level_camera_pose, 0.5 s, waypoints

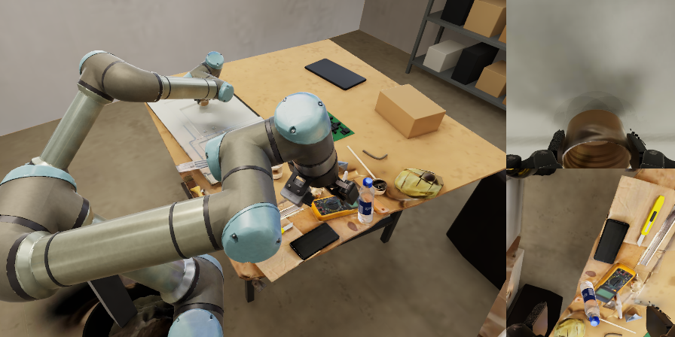R 159 567 519, 30 89 35, -76 0 65, 88. L -246 937 1461, -29 87 41, -82 0 -57, 57. Camera 993, 0 69 72, 100 0 0
R540642380530589535424500565088 L439734615471587541418500443057

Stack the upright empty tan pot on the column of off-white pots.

L439725616472587541418500443018
